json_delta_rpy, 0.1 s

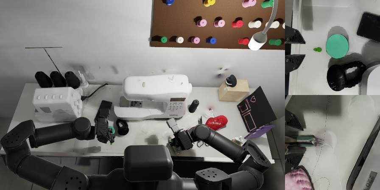R 291 -183 40, 16 8 -98, 50 -87 1, 50. L 261 206 103, 0 0 -100, 10 -99 0, 25. Camera -15 13 1243, 46 1 -89, 5 -100 1

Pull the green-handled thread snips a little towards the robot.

{"right": {"position": {"x": 0.7, "y": 0.4, "z": -3.4}}}
